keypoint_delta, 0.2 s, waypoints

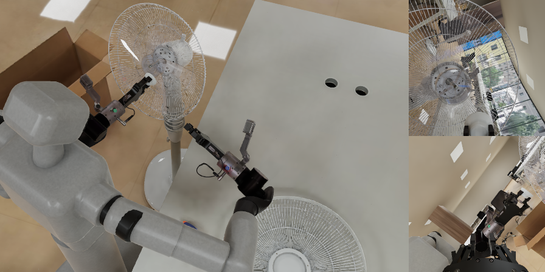R -44 1207 868, -74 -27 62, 19 80 57, 22. L -202 1276 1111, 61 4 79, 28 -95 -16, 33. Camera 1505, 0 82 57, 100 0 0

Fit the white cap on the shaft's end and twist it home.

R500500500501503502499496497 L488483550457568527482507503
